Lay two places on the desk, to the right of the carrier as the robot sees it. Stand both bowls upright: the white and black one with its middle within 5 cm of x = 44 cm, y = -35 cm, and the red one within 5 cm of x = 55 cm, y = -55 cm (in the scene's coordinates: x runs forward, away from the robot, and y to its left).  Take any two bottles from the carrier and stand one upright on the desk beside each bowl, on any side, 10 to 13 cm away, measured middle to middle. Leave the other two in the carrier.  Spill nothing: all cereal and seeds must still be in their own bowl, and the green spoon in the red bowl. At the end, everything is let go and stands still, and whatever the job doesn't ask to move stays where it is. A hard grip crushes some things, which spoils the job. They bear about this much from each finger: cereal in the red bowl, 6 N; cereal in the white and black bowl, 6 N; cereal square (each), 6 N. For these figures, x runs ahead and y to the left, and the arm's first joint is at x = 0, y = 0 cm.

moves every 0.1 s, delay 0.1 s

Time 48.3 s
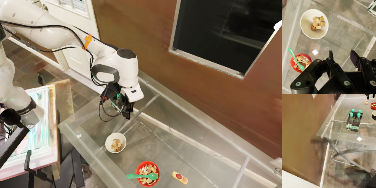C552 R487685365499599485532515594044e377576391

R468480552509521500500
R468482553509520500500
R467484553509519500500
R467489554508519499500
R466493555508518499500
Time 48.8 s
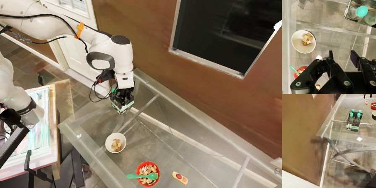C552 R481679383499600491558508581044e369571392

R467496555508517499500
R473498540507511500500
R477504534506510499500
R480509529506509499500
R481512528506508499500
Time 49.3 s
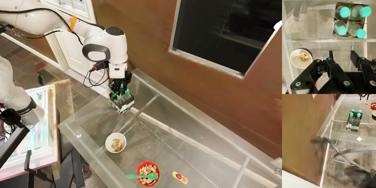C552 R475679396499600494571505571044e364569393

R483511525506506499500
R485510520505504499500
R487510516505503499500
R488509513504502499500
R488509513504501499500
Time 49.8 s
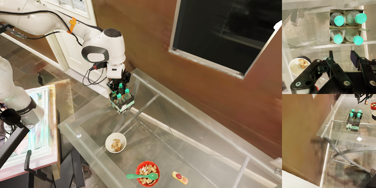C552 R474684400500600496575503566044e364569393

R489510512504501500500
R490510512504501500500
R491510512504501500500
R492508512504501500500
R492507511504500500500
